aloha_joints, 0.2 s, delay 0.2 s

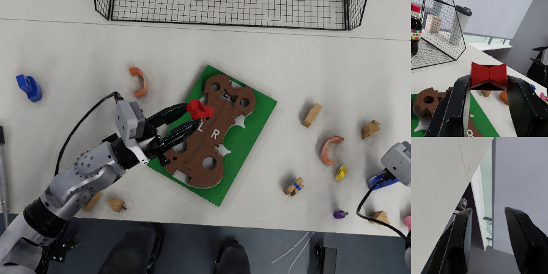R joints -62 -91 80 9 17 11 -10, 380 -380 155, 92 -23 -33, 33 -1 94, 31. L joints -20 39 -17 -16 -61 13 -13, 326 31 160, 67 -74 7, -71 -61 36, 29. Camera 144 -33 823, 22 5 -97, 21 -98 0
[-0.341, 0.674, -0.305, -0.287, -1.065, 0.219, -0.228, 0.36, -1.084, -1.587, 1.400, 0.160, 0.295, 0.198, -0.183, 0.37]

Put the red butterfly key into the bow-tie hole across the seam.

[-0.351, 0.647, -0.338, -0.278, -1.037, 0.191, -0.261, 0.22, -1.138, -1.493, 1.433, 0.237, -0.007, 0.257, -0.310, 0.37]
